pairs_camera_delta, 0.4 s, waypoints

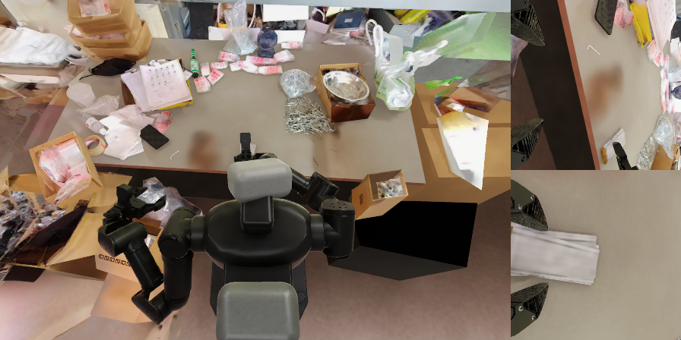R -42 -66 1389, -1 -15 99, 100 -4 0, 70. L -427 92 1183, 34 -40 85, 92 33 -21, 92. Camera 1231, -1 -46 -89

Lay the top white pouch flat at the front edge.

R: position x=+1 y=-4 z=+11 grip=+1
